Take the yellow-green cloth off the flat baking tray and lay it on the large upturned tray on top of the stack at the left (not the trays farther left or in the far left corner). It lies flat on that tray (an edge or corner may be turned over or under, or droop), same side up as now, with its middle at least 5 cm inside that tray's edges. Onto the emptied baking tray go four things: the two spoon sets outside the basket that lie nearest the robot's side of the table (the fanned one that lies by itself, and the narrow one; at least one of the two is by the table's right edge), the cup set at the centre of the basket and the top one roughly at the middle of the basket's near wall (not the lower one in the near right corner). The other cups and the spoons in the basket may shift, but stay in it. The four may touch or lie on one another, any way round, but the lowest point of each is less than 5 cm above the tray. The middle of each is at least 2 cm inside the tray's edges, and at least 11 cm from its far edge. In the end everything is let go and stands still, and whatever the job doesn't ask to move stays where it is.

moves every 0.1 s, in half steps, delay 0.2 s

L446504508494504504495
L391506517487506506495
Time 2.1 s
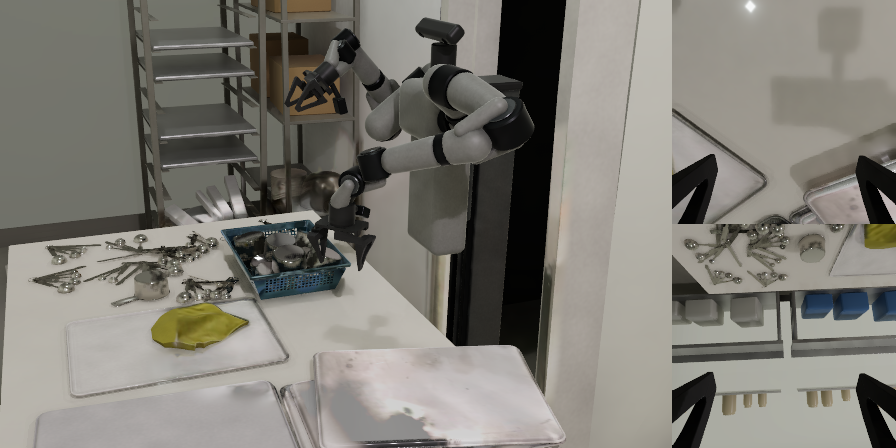C520 R475608754429563470534495406089e546625820 L506674651499600499590501457088e580591617

R499500504 L360504527486508510491
L363506535488510508495
L365506531488508508492e386556530
L363504530486508510494e386540543
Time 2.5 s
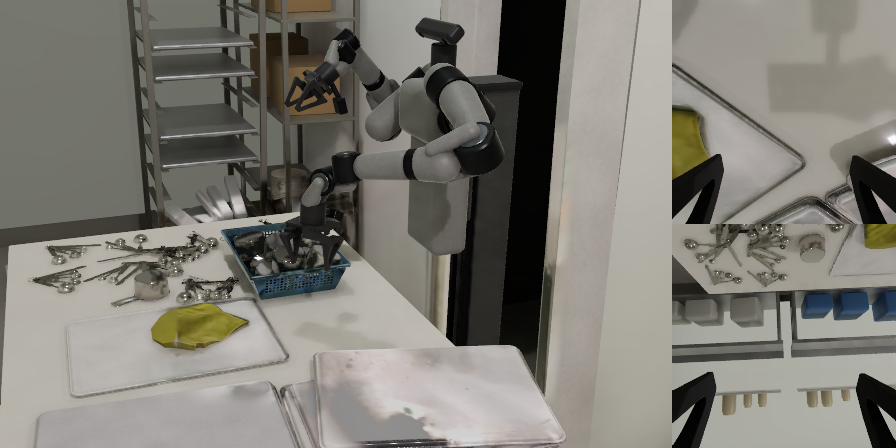C520 R475608754429563470534495406089e546625820 L480677654494599489588500453078e563603620

L360496531483510511491
L362496534486510510495
L364496533488510508492
L362496532486510510495e396500585
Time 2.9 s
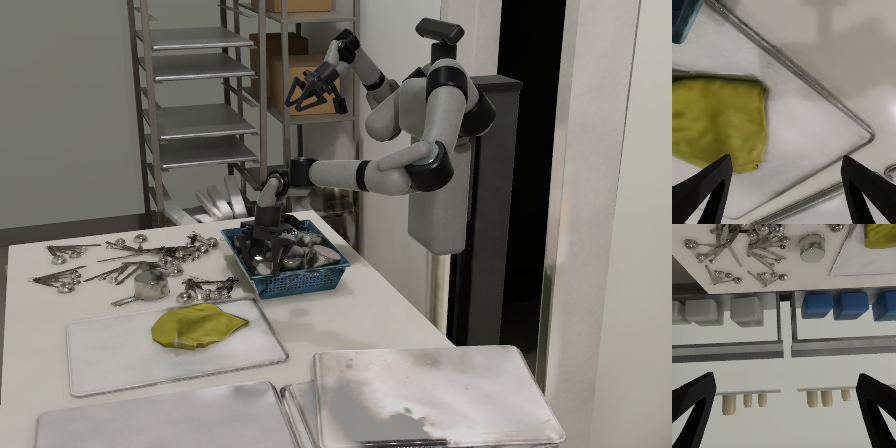C520 R475608754429563470534495406089e546625820 L457679657488597480586500448067e545610628

L418494525491506507500e435490555
L468486522498506506500
L493492508
L496498500
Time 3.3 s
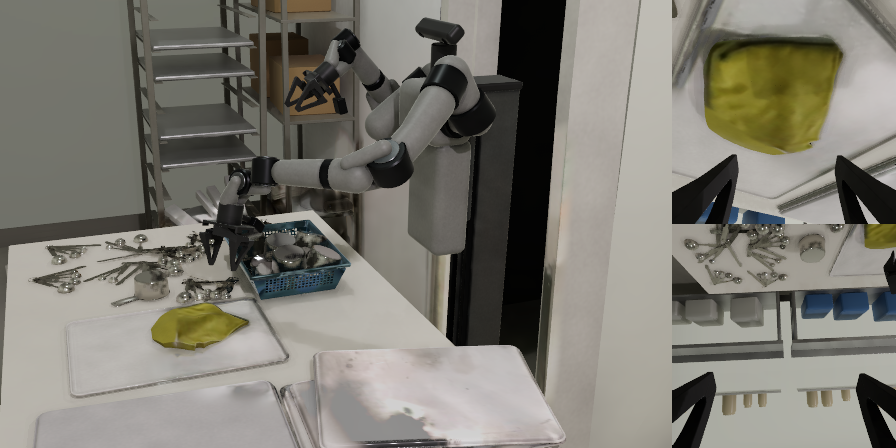C520 R475608754429563470534495406089e546625820 L440678661484595474583499445062e531612638

L496498499
L496496499
L498496499
L497498501
hold
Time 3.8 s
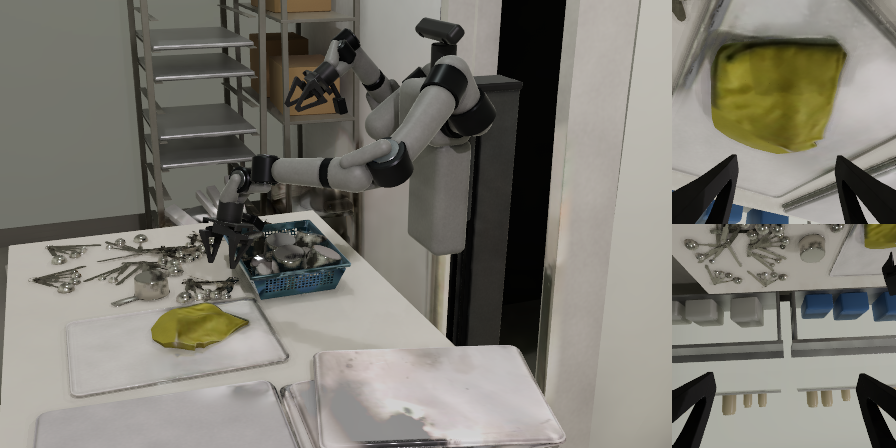C520 R475608754429563470534495406089e546625820 L440678661483595474583499445062e530612639

hold
L484528473
L466554447
L467574441503496499500
L474584456
L487592489
L497592509
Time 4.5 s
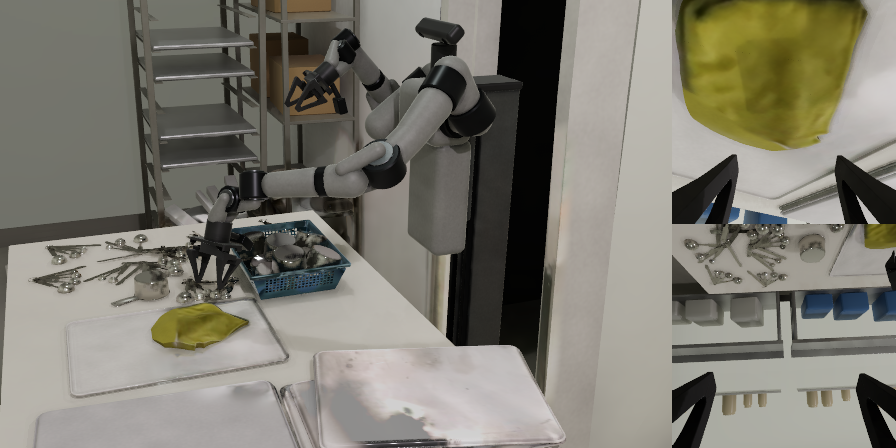C520 R475608754429563470534495406089e546625820 L433690648483595472584499445062e527615644

L501568520
L500542517
L499528508
L500528506
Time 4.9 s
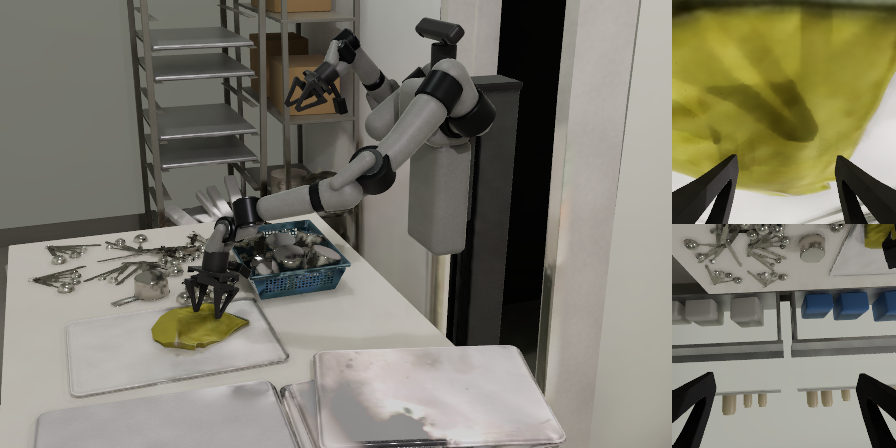C520 R475608754429563470534495406089e546625820 L432704648483595473583499445062e523620651

L504522508503498499460
L505514508503498499460
L509512505501498498460
L507512505501498498465
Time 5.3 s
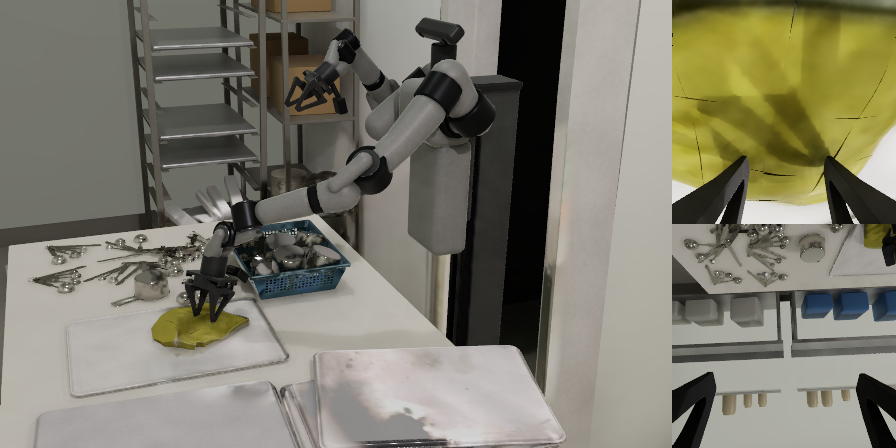C520 R475608754429563470534495406089e546625820 L431706648482595473583500445036e522620653

L507512505501498498465
L508510503501498498465
L506484502
L506460502
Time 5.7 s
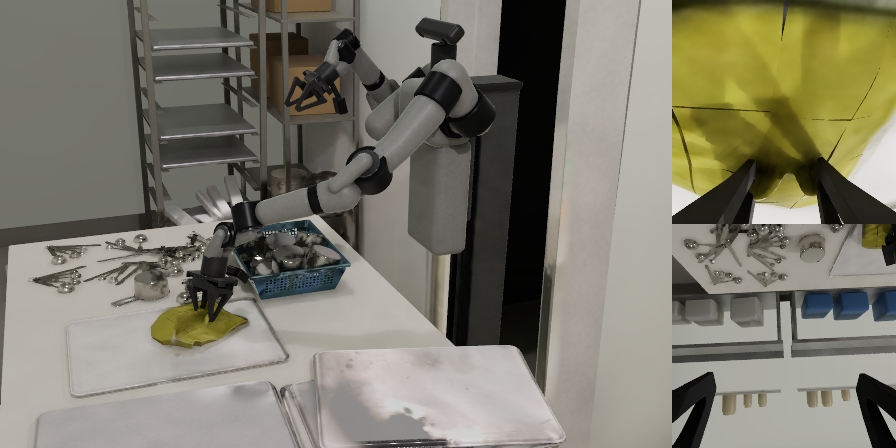C520 R475608754429563470534495406089e546625820 L432706649482595473583500445036e523620652

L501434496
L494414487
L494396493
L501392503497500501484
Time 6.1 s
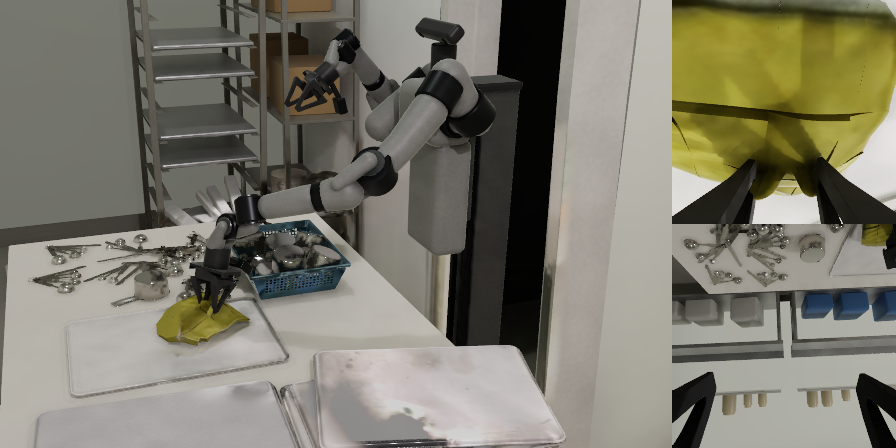C520 R475608754429563470534495406089e546625820 L433697650484595475583500445016e525618647

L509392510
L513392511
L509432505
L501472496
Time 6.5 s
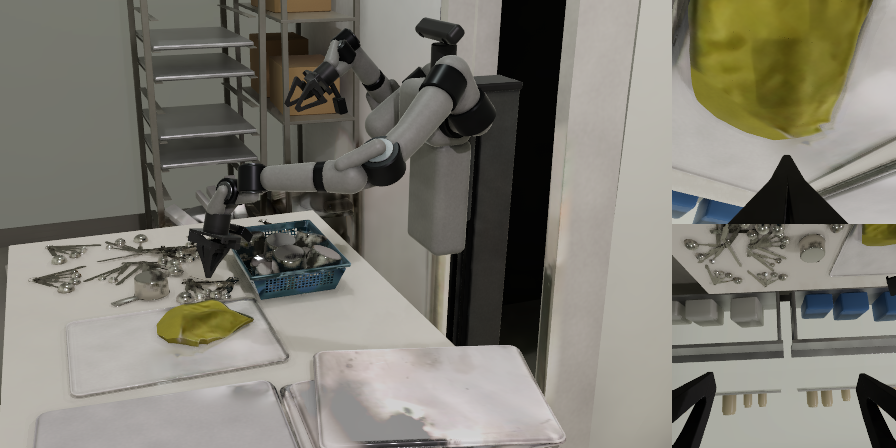C520 R475608754429563470534495406089e546625820 L435677654483595475583500444000e528611641

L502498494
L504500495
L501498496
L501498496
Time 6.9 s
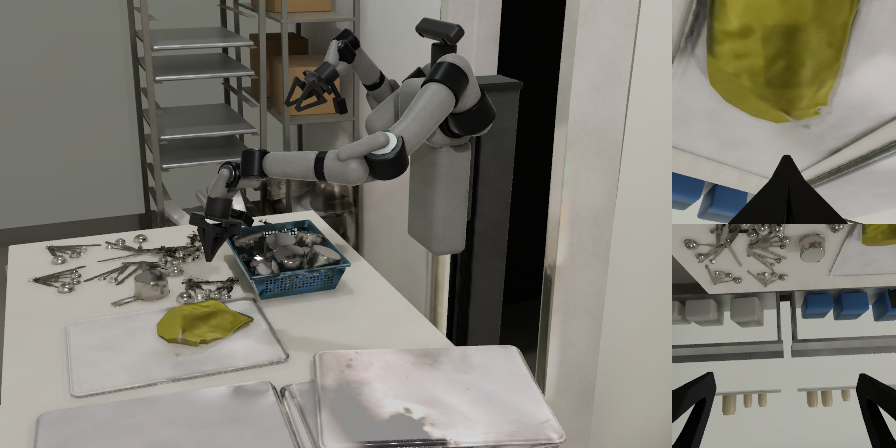C520 R475608754429563470534495406089e546625820 L434673654482595474583500444000e529608639

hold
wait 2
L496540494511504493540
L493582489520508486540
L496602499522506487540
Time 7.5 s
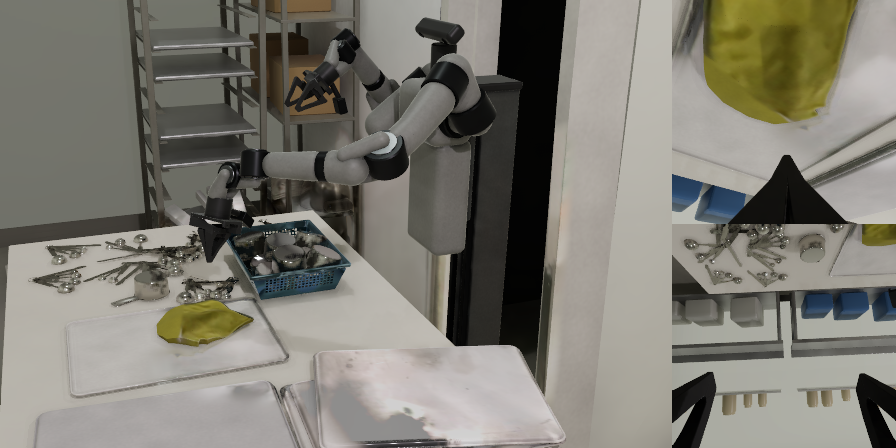C520 R475608754429563470534495406089e546625820 L435675652485596475583498444009e528609641

L500602513516504491532
L495592526510506497519
L491588524506504502508
L495566519
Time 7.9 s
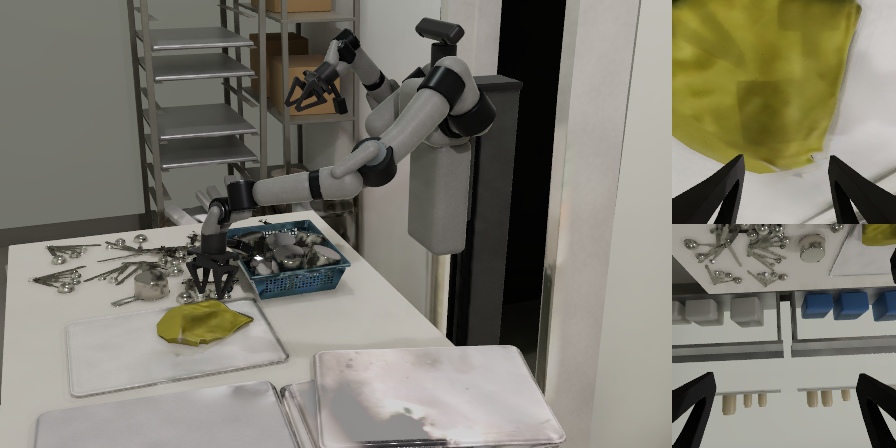C520 R475608754429563470534495406089e546625820 L435696649492599485582498443060e523615649

L499542519
L494526515
L492524516
L499520515502504501460
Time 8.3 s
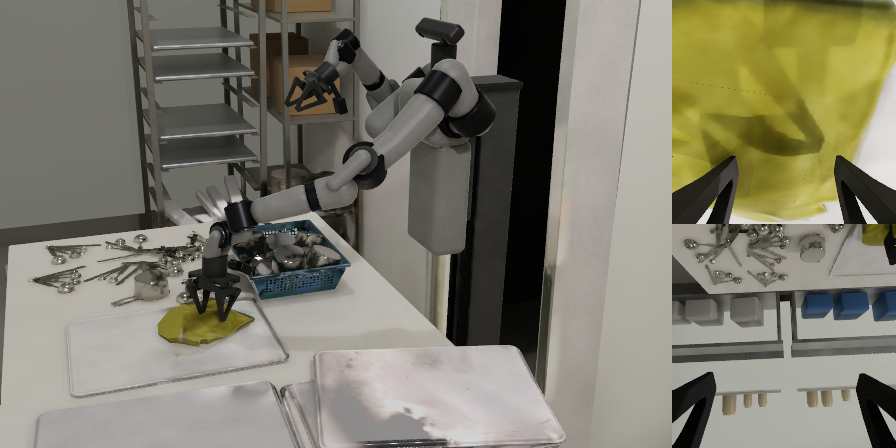C520 R475608754429563470534495406089e546625820 L434706650492599486582499443061e519618656

L503514514503504499460
L508512507501504498460
L506512507501502498464
L504510508502502501464
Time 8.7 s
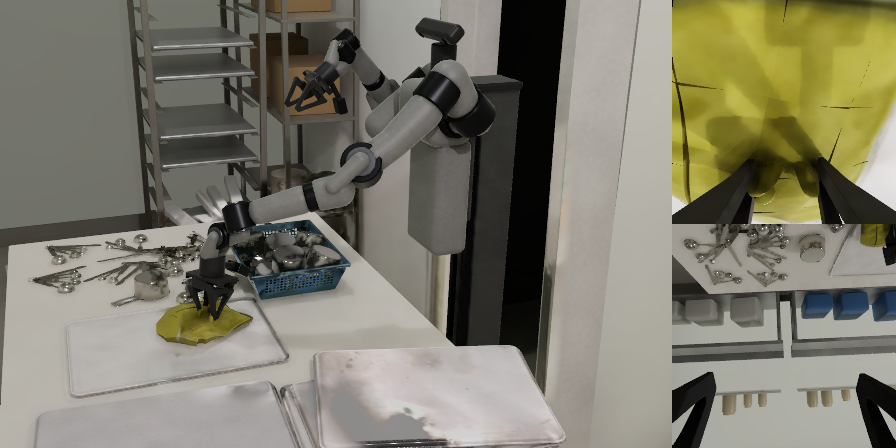C520 R475608754429563470534495406089e546625820 L433706651491599486582499442037e518619658

L507510505503500499464
L504508506
L503506503
L506506500
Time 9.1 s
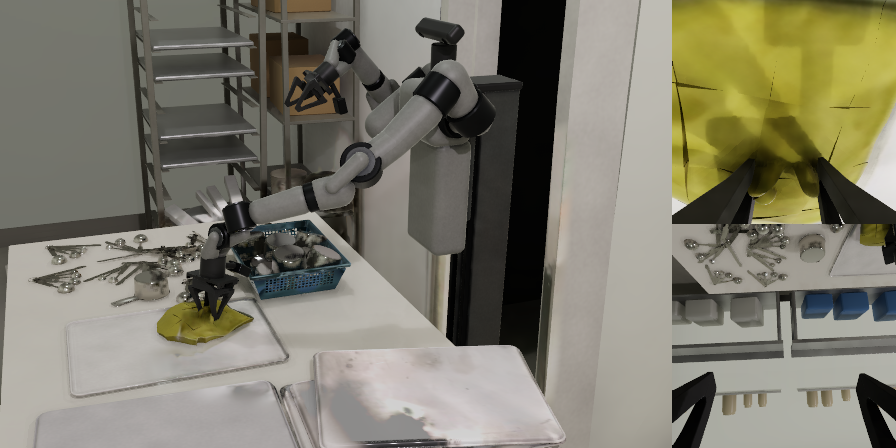C520 R475608754429563470534495406089e546625820 L433707652491599487582500443037e518619658

L504506500
L502504501
L504504500
L504504500
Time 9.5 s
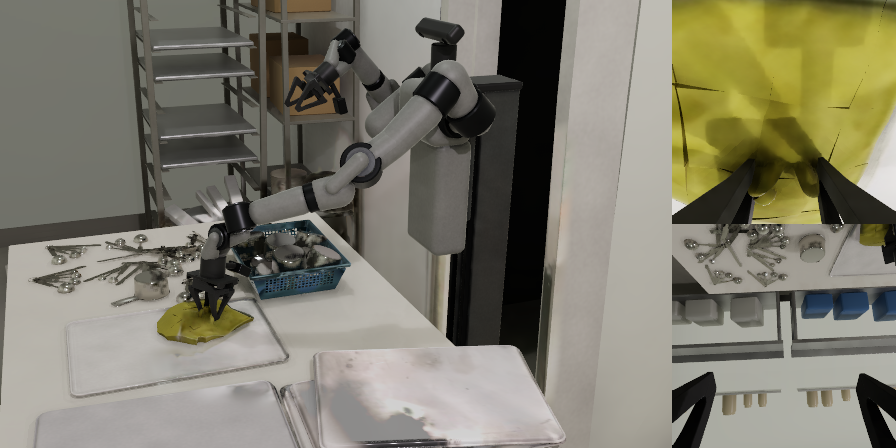C520 R475608754429563470534495406089e546625820 L433707652491599487582500442037e518619658

hold
hold
hold
L503478499
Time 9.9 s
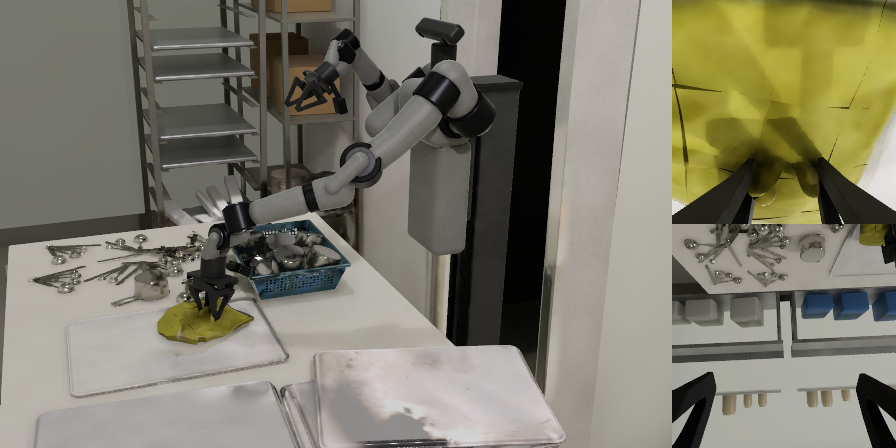C520 R475608754429563470534495406089e546625820 L433707652491599486581499442036e518618658

L501454498
L496426494
L489406490496500505490
L484380498495502507490
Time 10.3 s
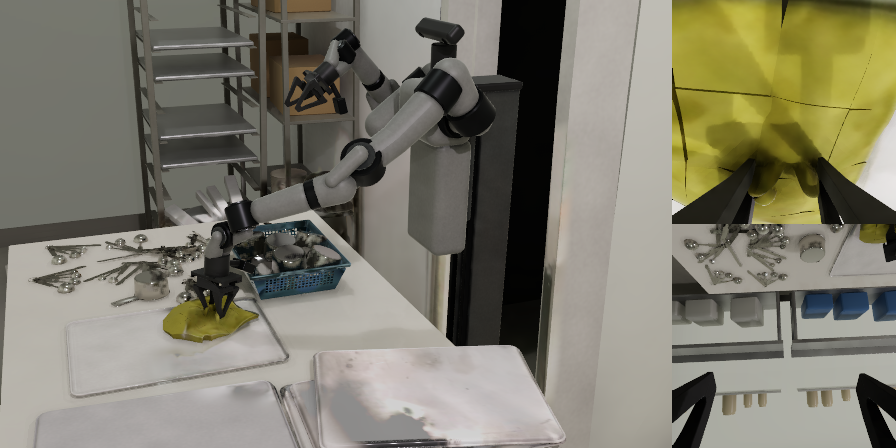C520 R475608754429563470534495406089e546625820 L437703654494599489581498442036e521614653

L489370507495500507490
L495368509496500505466e528450453
L499372508496500505466e525450462
L495416502496500505466
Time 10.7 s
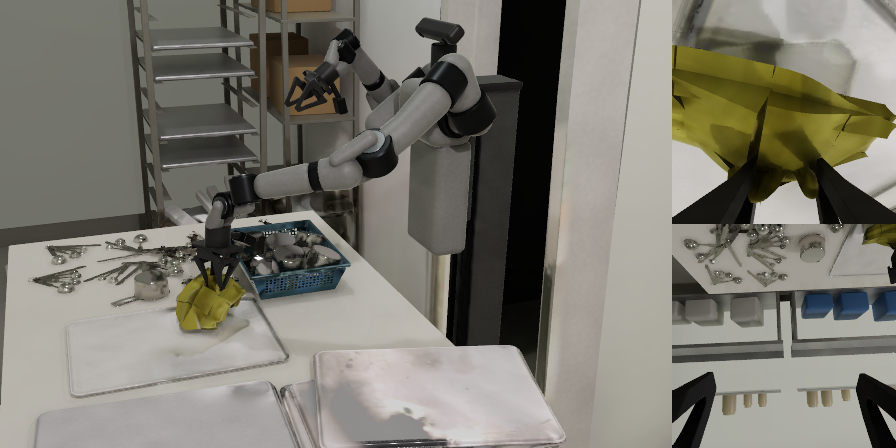C520 R475608754429563470534495406089e546625820 L438684656493599488581499442034e525607645

L490456498
L494484500
L495486502
L494484504
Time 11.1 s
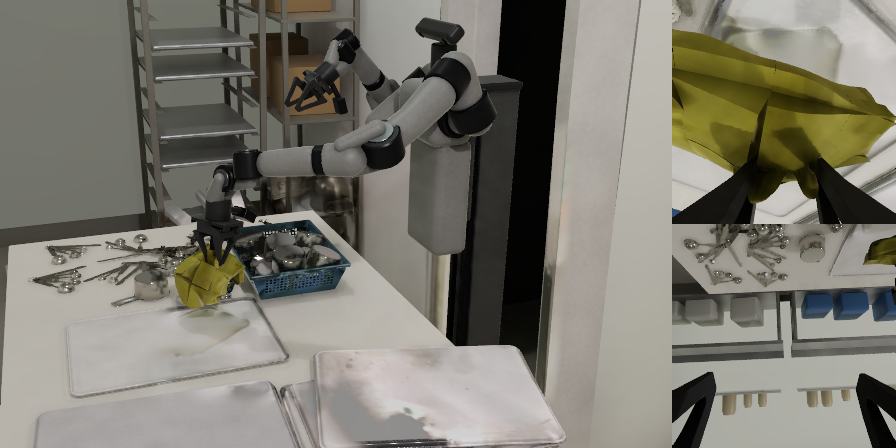C520 R475608754429563470534495406089e546625820 L437675655491599488582500442034e527603641

L496486505
L496488505
L495488502
L495488502
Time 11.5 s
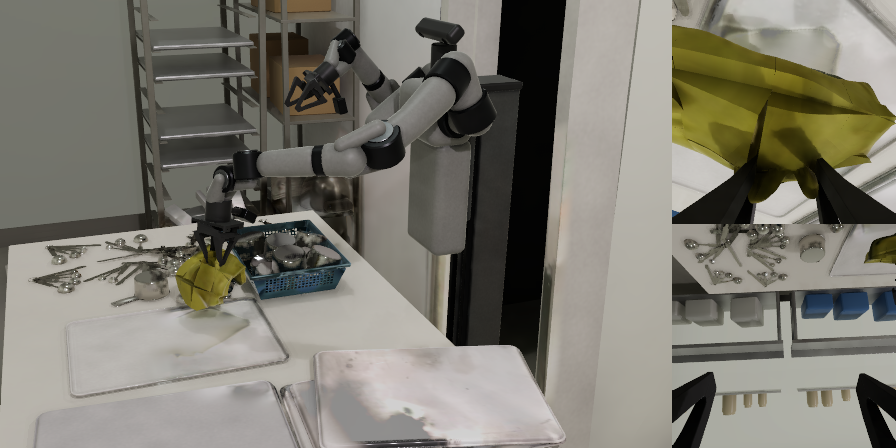C520 R475608754429563470534495406089e546625820 L438675655492599487582499442034e527603641

L497494503
L497498501
hold
hold
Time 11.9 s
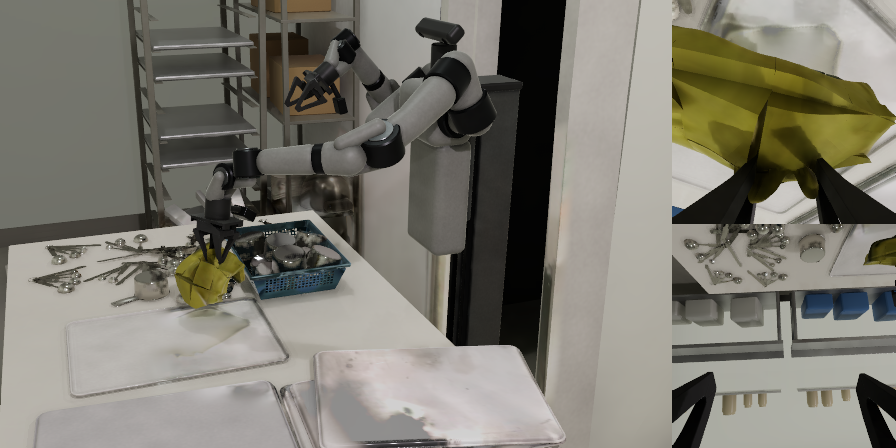C520 R475608754429563470534495406089e546625820 L437674656491599487581500442034e528602641

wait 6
L537492463
L576484428
L596482391
L593484381500492500490
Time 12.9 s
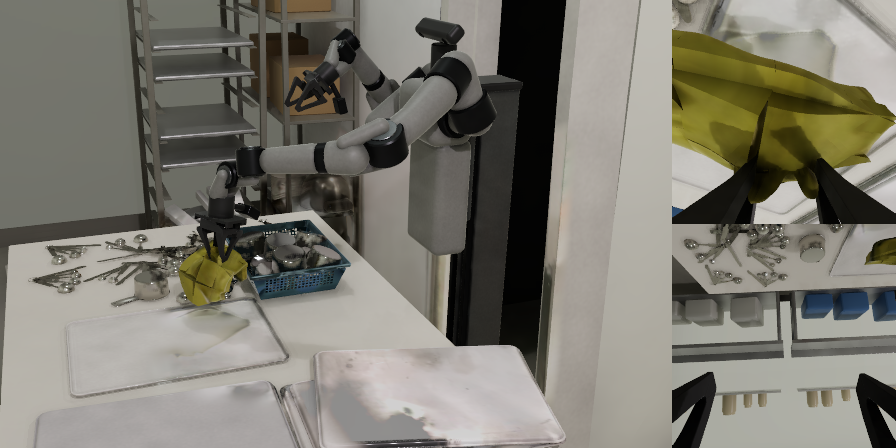C520 R475608754429563470534495406089e546625820 L444672653491599488579499439034e533600636

L593486394
L592486406
L594490407
L596494403500496500490
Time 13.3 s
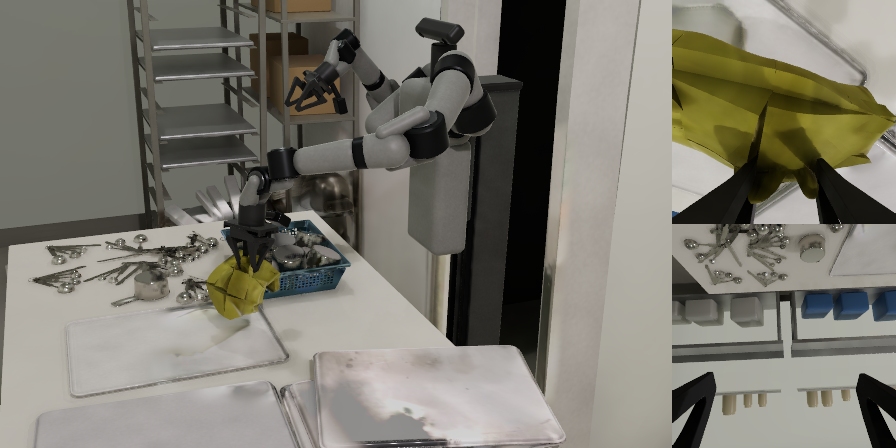C520 R475608754429563470534495406089e546625820 L465669629492599487581499442034e553591624

L596498403
L593500411502496501490
L594500409
L597502406
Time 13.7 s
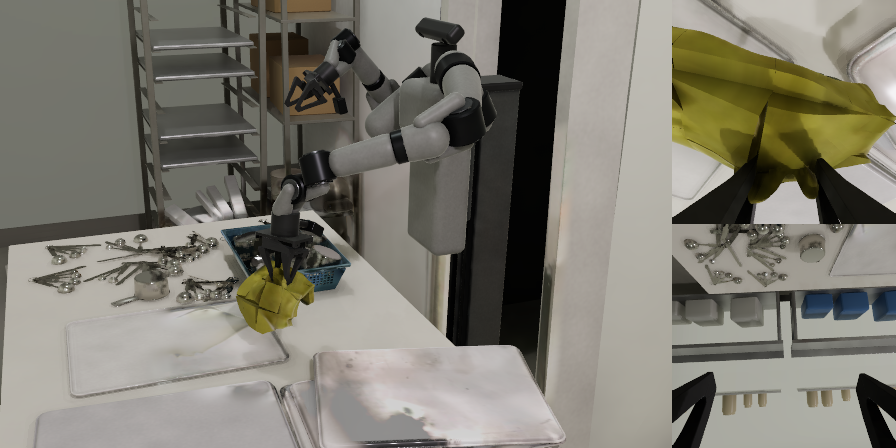C520 R475608754429563470534495406089e546625820 L481669613492599487582499443034e566585620

L600504403500496500490
L603510406
L604510402501494498490
L601508407
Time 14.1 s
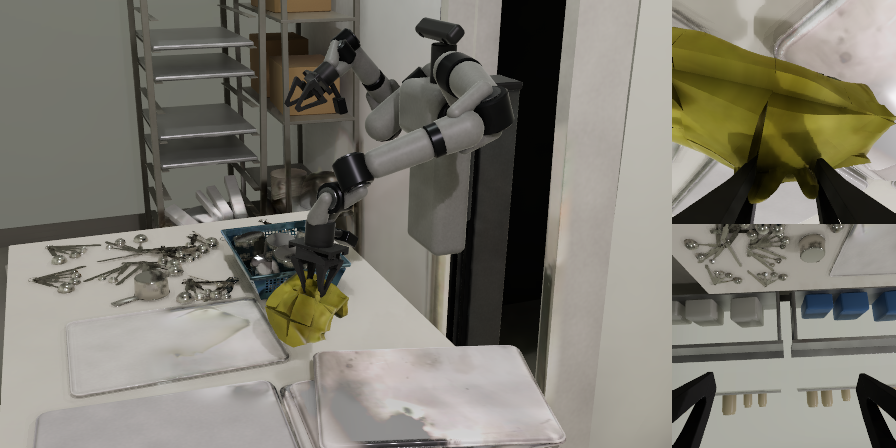C520 R475608754429563470534495406089e546625820 L502668592492599487583500444034e578580619

L598506408501496498490
L598504408
L598506408501496498490
L599508411
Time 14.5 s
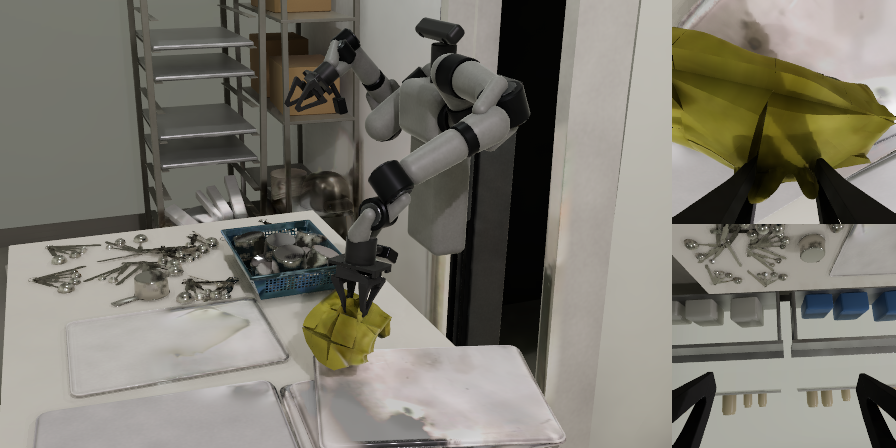C520 R475608754429563470534495406089e546625820 L518668576492599487584500445034e583579619

L600510413503496499490
L603512417
L593530468514496490490
L580546519526496482490
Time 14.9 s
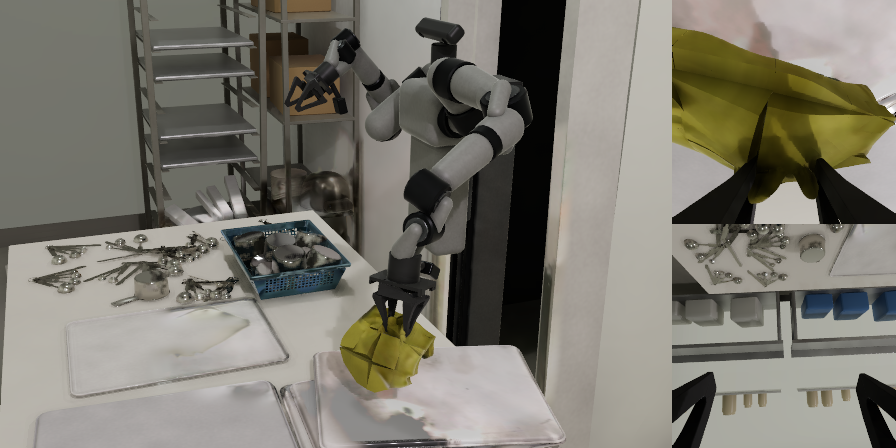C520 R475608754429563470534495406089e546625820 L540669556494599488585499448034e583582618

L555554554532500482490
L536554564532502484490
L537552567530500483490
L541550562530498483490
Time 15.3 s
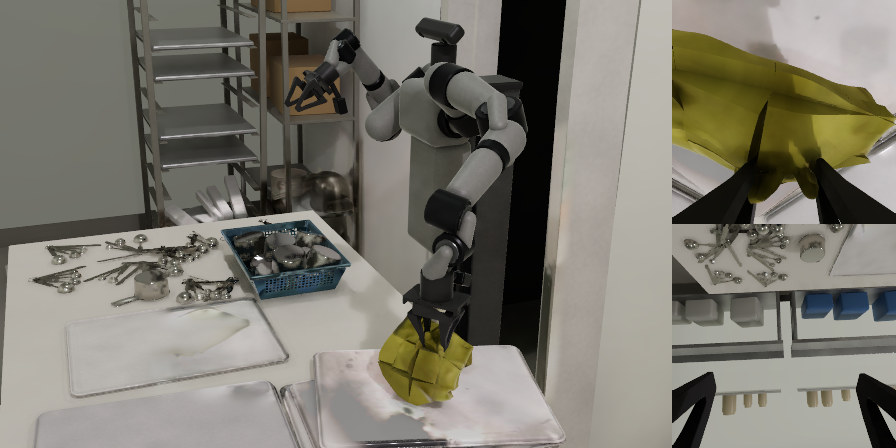C520 R475608754429563470534495406089e546625820 L551678566507599508585499447034e581588617

L541550567530498483490
L541552568530500483490e489544494
L541548567530500483490
L544550565530498481490
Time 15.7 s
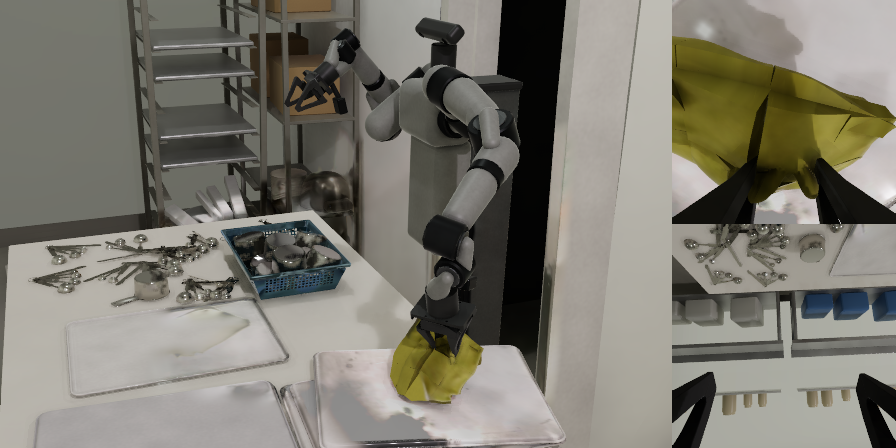C520 R475608754429563470534495406089e546625820 L557686577516595525585499447034e578593616

L518540521498500499490
L489532479467500520490
L481520454454498528490
L481516453454498528490
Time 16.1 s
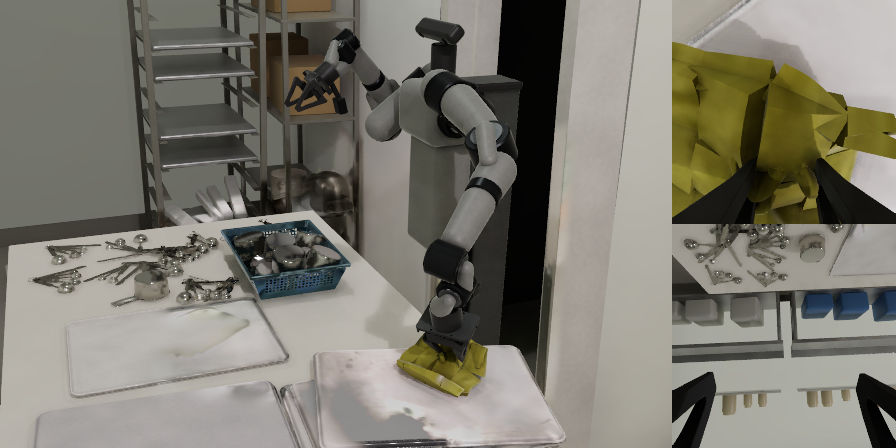C520 R475608754429563470534495406089e546625820 L559694579513597520585500448034e582593617

L479518460456500526490
L487524465457500525490
L497514484477500515490
L507504498
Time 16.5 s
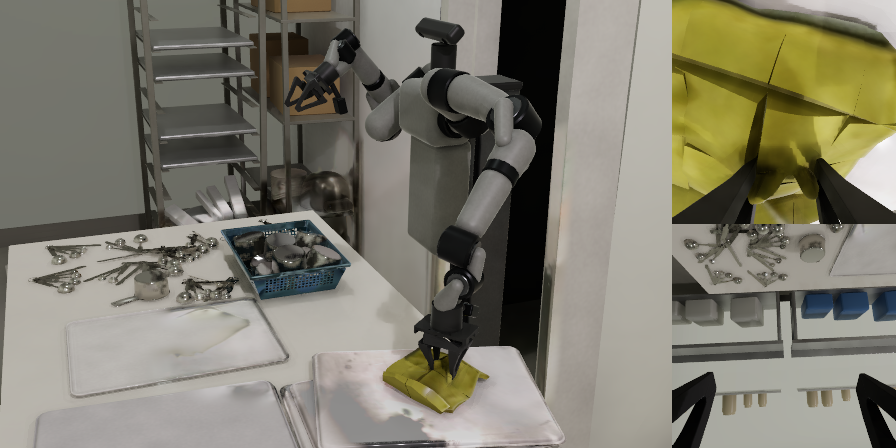C520 R475608754429563470534495406089e546625820 L553697571494599489586499448034e589585618

L508504503
L506504502
L508504503
L508504503
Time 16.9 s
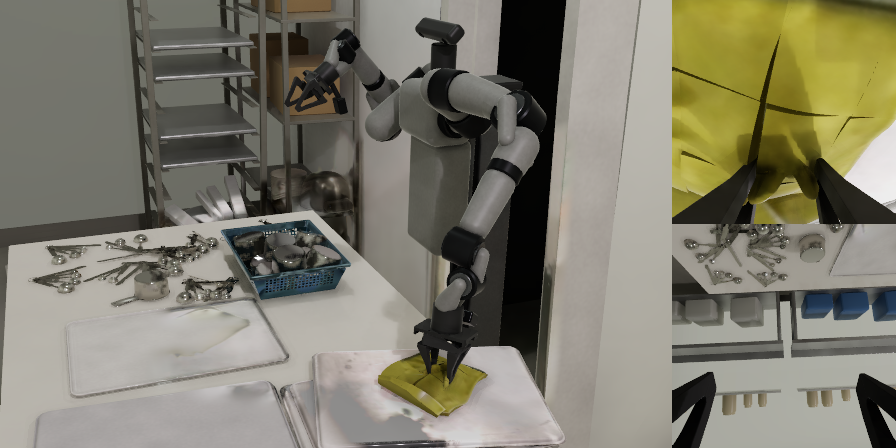C520 R475608754429563470534495406089e546625820 L553697571493599488585499448034e590584619

L505504504
L504502501
hold
R483542530501506498500 L502502501501500498525
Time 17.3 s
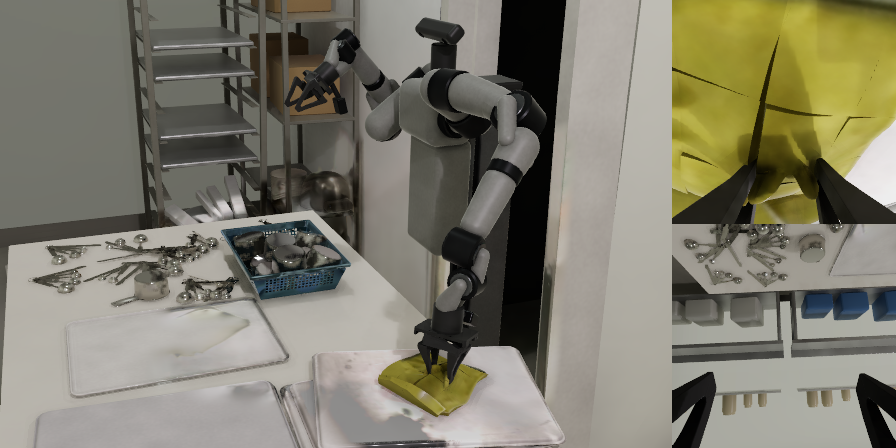C520 R475608754429563470534495406089e547628820 L553697571493599488585500448034e590584619

R465582560503514499500 L502502501501500498525
R462604573503516497500 L504502501501500498521
R465598572503514499500 L502500501500500500505
R464594570502516501500
R464592568500516500500
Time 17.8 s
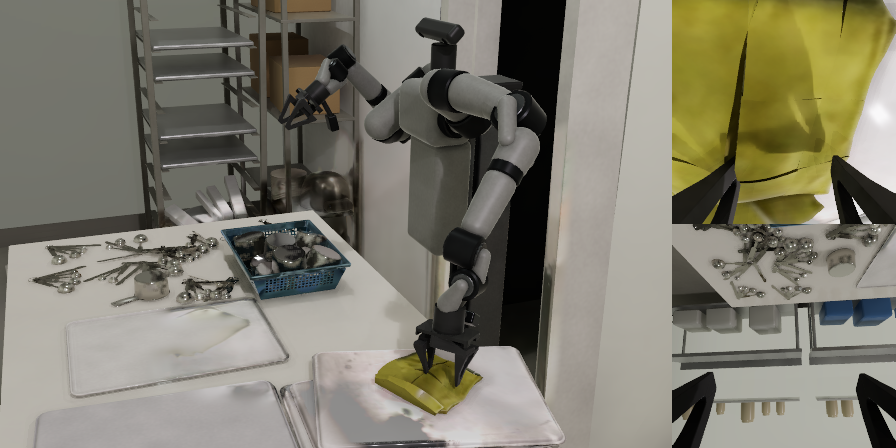C520 R466627768427565480524497403089e552639814 L554697571493599488585499448057e590584619

R464590568500514500500 L498466499
R462588567500516500500 L498434499
R464590561499516502500e579474523 L496406494
R469594561502514501500 L494400487
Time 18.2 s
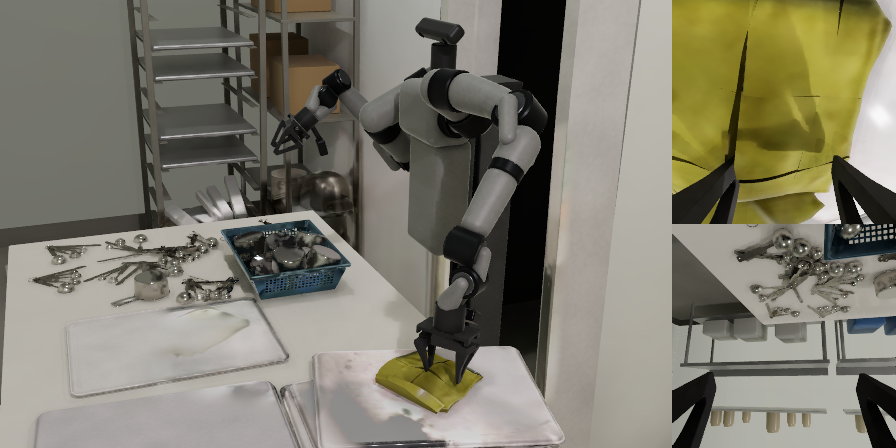C520 R457648785425565490510496401089e558652805 L555691572494599490585499447058e592580621

R479614563509516493500e561464537 L492392488502498501518
R481606551500522487500e519490511 L488384487504498500518
R485572546497532480494 L485378484502498501524
R490552533489540472494 L489380483503498499516
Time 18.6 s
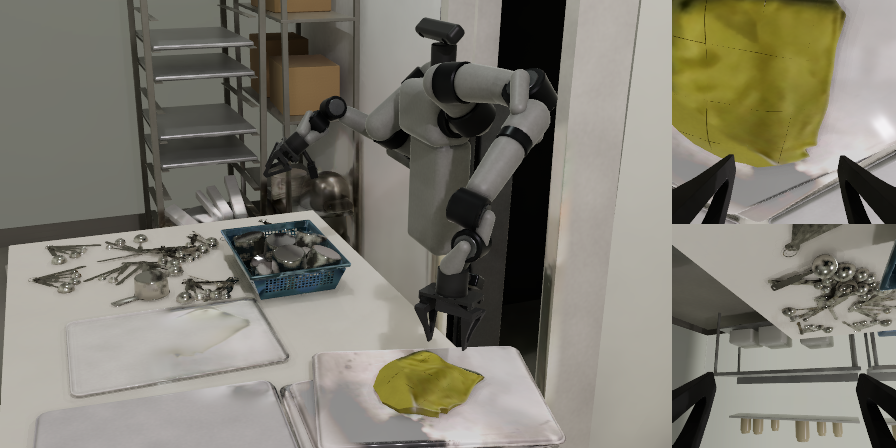C520 R453666795427569500498498400089e563652805 L554673571496600492585500447074e596573624

R487534523486542474491 L494426487500498500508
R490538522484542473494 L492470493
R492538521485542471491
R494538523485544471494e469480525
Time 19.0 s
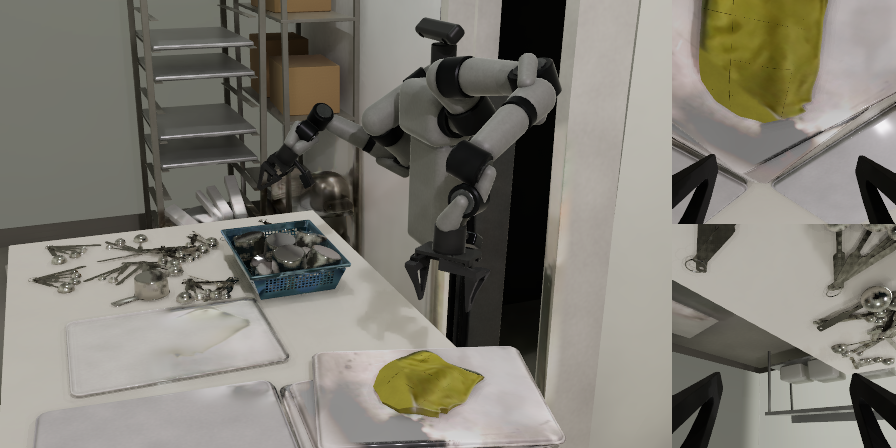C520 R451679803449585514463493407076e554654804 L553657569497600492585499447089e598569625

R492536521488542470491 L496498500
R497538520488540468494 L496498500
R498536516488540470491e467468531
R497532518487542472494e469462533
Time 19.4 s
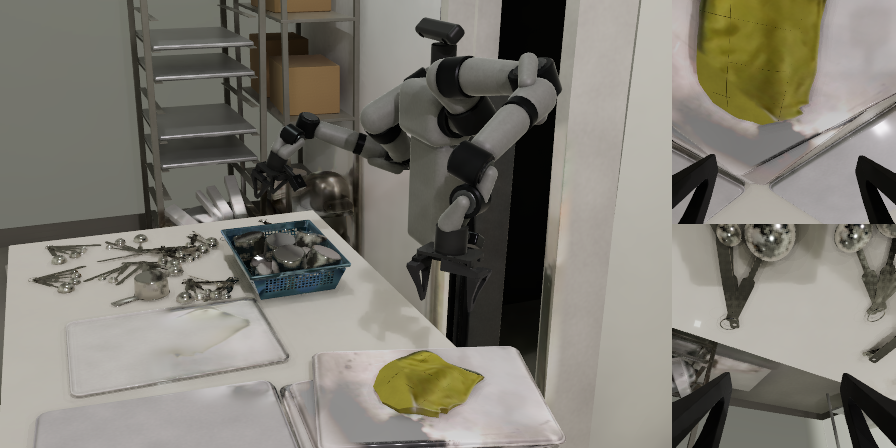C520 R451687806471594517438495422065e549652807 L553658569497600493585499448089e598568626

R500518513495522483500
R501506503500506494500
hold
hold
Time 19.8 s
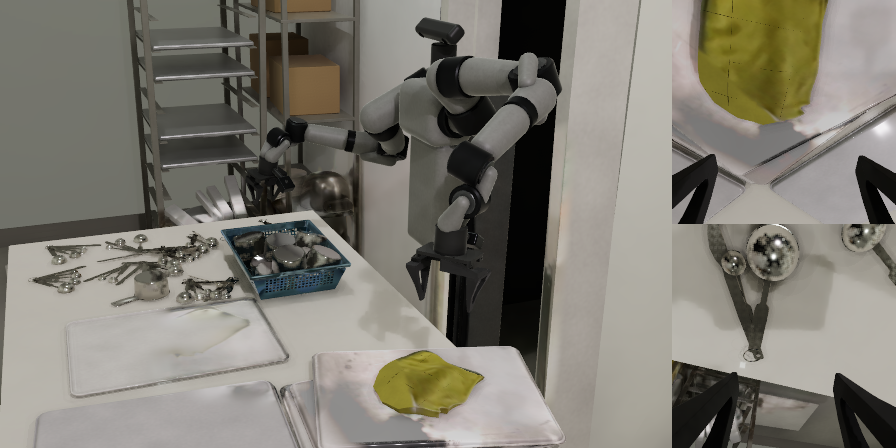C520 R450690809486598516424500435060e544648811 L553658569496600493585499448089e598568626

hold
hold
hold
hold
hold
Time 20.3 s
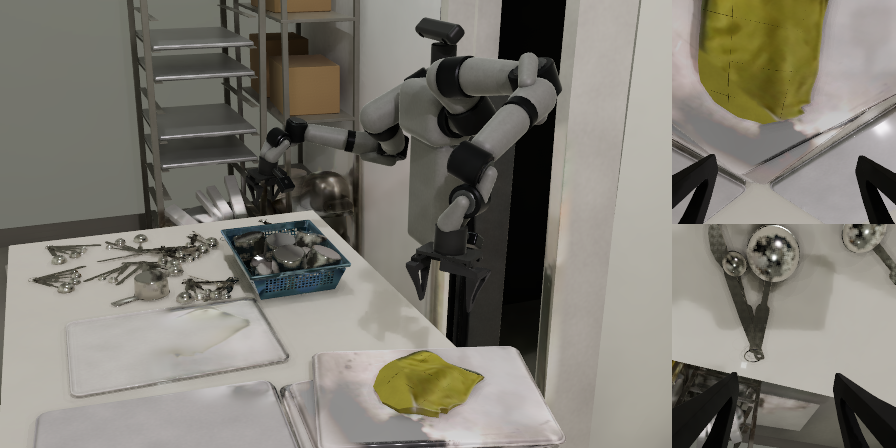C520 R450691809486598516424499435060e545648811 L553658569496600493585499448089e598568626

R506534519
R513566539500504500500
R522586551500506500500e519492511
R524588545500506500500e517490513
R515568533
R506546517
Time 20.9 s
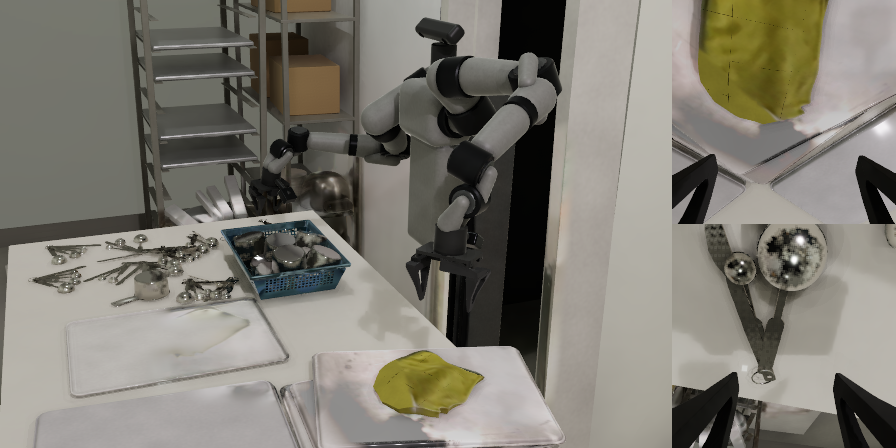C520 R453705816486598516422499437060e547648811 L553658569496600493585499448089e598568626

R497526508
R495518507
R500500500500500500500
R500500500
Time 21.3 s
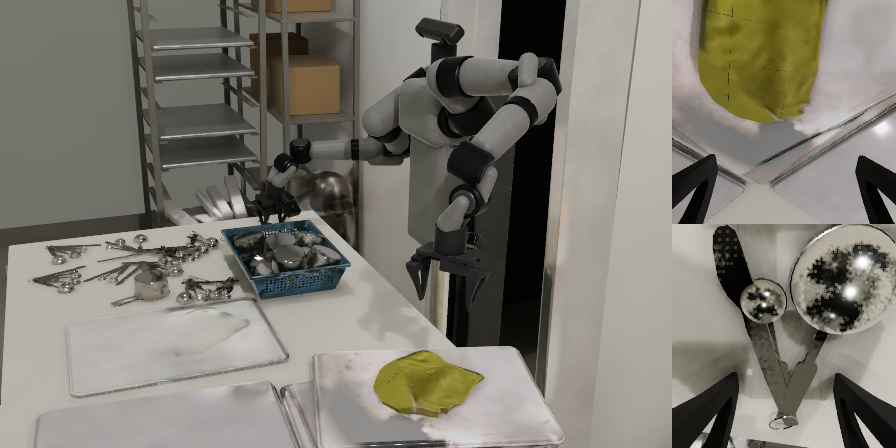C520 R454711816487598516422500437060e548648812 L553658569496600493585499448089e598568626

R495496507
R498492506
R498494506
R498496506
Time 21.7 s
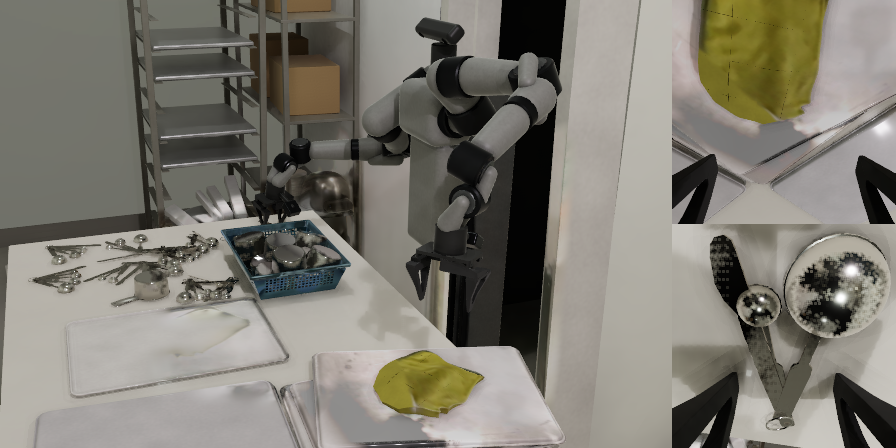C520 R454711816488598515422500437060e547648812 L553658569496600493585499448089e598568626

R498496506
R499496504
R496498511501500503460
R492498516501502503460
R493502514501502503460
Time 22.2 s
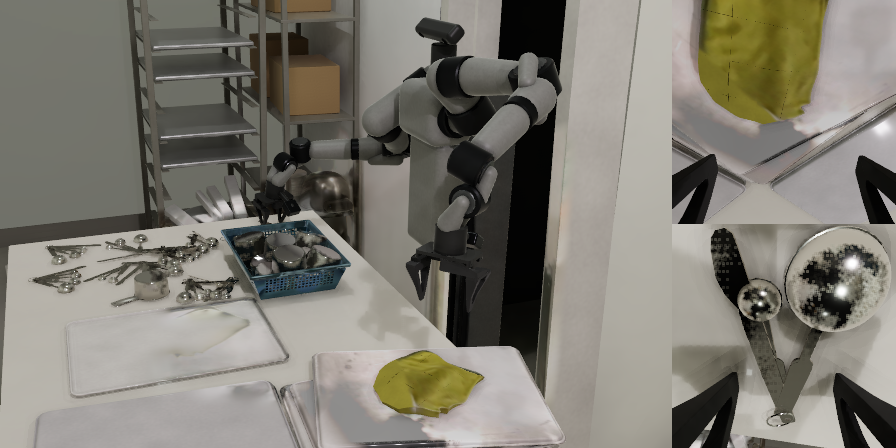C520 R454711817487598516422500437035e547647812 L553658569496600493585499448089e598568626

R494506511502500501476
R493504506502500501494
R497504503
hold
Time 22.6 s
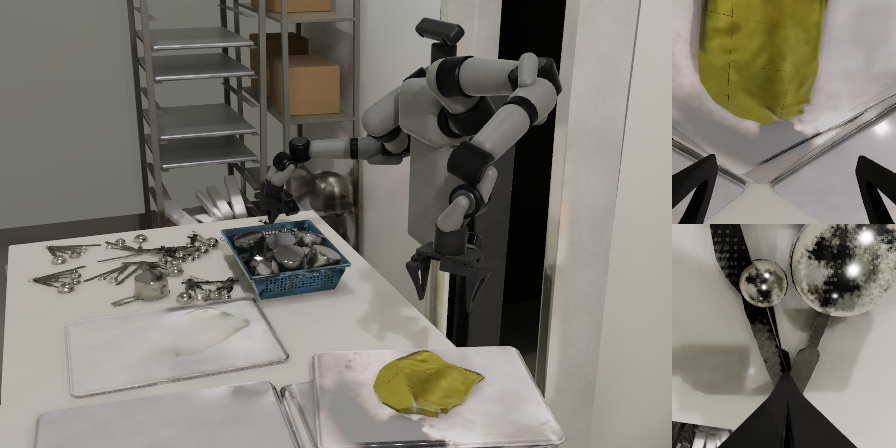C520 R453711819487598516421500438000e547647812 L553658569496600493585499448089e598568626

hold
hold
hold
hold
hold
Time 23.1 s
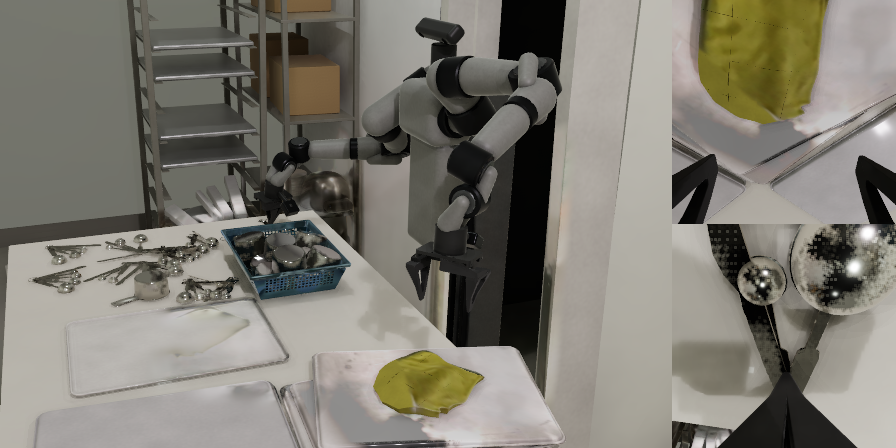C520 R453711819487598517422500438000e547647812 L553658569496600493585499448089e598568626

hold
hold
hold
hold
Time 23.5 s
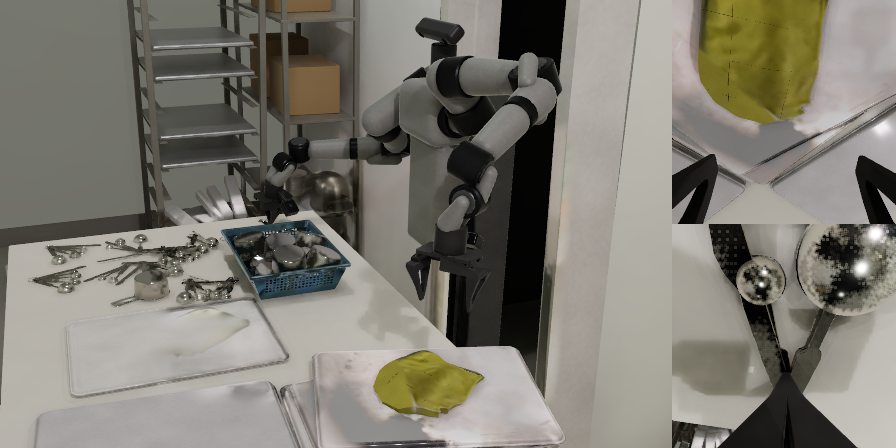C520 R453711819487598517422500438000e546647812 L553658569496600493585499448089e598568626

hold
R501492498
R500484500
R498486499500500500540
R498488499499498502540
R500492496499498502540
R498492495499498502532
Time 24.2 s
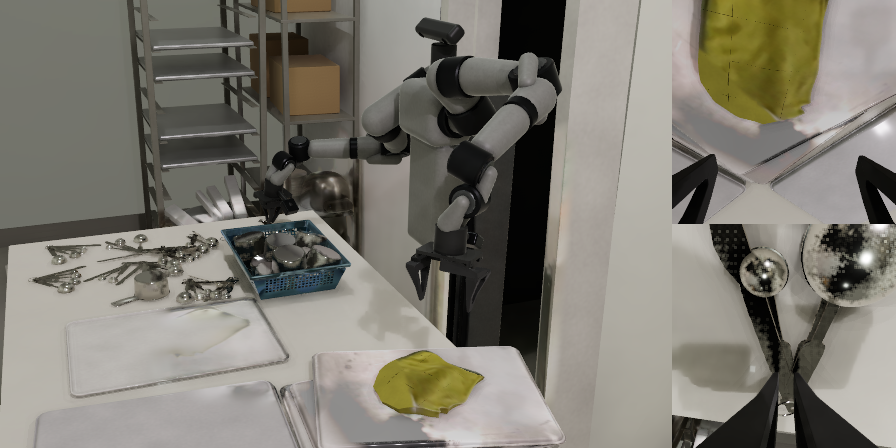C520 R453710820487598517421500439036e546647812 L553658569496600493585499448089e598568626

R498494495500498500519
R500494496500498500508
R500496496
R499496497
